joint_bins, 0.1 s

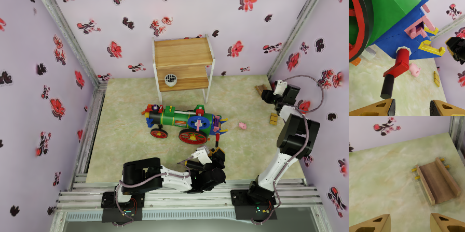R joints -24 115 76 6 -23 -3, 528 -475 122, 86 3 -51, -6 -98 -17, 31. L joints -86 112 57 33 -59 -70, 189 -136 134, 90 -39 -20, -10 -64 76, 30. Camera -129 44 961, 53 1 -85, -1 -100 -2

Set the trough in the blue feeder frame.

127 132 128 133 127 125 82 128 128 128 128 128 128 83
